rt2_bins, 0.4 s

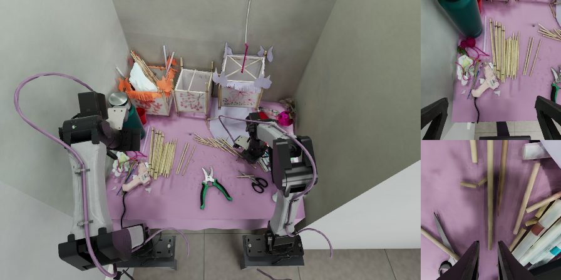R 340 -184 39, -1 -1 -100, 73 -68 -1, 18. L 272 274 307, 45 0 -89, -2 -100 -1, 90. Camera -117 10 932, 53 -2 -85, -1 -100 1

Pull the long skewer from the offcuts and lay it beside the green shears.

0 128 128 119 128 128 128 203 128 128 128 128 128 128 0
